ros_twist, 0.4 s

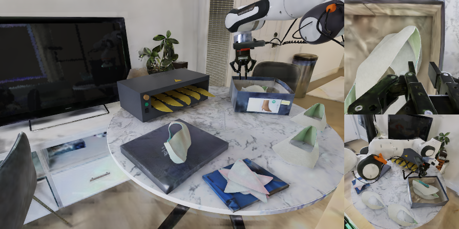R 671 -305 163, -23 9 -97, 75 66 -12, 26. Camera 144 627 445, 69 -56 -45, -64 -77 -2

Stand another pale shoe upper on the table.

twist: {linear: {x: 0.000, y: 0.000, z: 0.000}, angular: {x: 0.00, y: 0.00, z: 0.00}}
gripper: {position: 0.027}
